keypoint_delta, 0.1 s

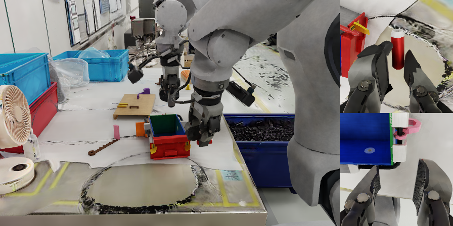R 1 298 820, -1 100 -1, -16 1 99, 38. L 73 312 602, -4 97 24, 46 23 -86, 11. Camera 400, 0 38 93, 100 0 0

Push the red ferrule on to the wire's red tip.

R500500500499500504501500495 L493507498497496510506502490
